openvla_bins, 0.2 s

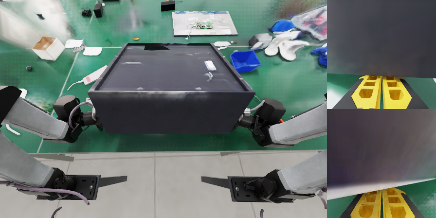R 215 16 543, -92 -25 30, 36 -83 43, 0. L -182 23 543, 97 -13 21, 22 86 -46, 0. Camera 563, -1 -44 -90

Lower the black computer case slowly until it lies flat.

129 128 135 126 130 130 0 129 131 134 127 127 127 0
